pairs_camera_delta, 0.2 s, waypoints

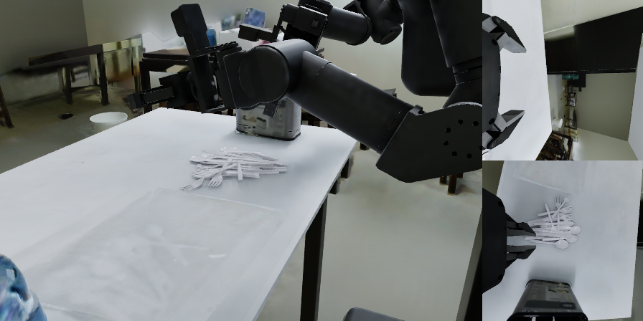R 71 -122 1012, -30 87 40, 25 -33 91, 21. L -172 -120 816, -77 7 63, 58 -31 75, 107. Camera 392, 0 -93 -37

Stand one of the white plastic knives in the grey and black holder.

R: position x=-9 y=+19 z=-6 rotation rx=-0.4 ry=+2.2 rz=-4.3 grip=-1
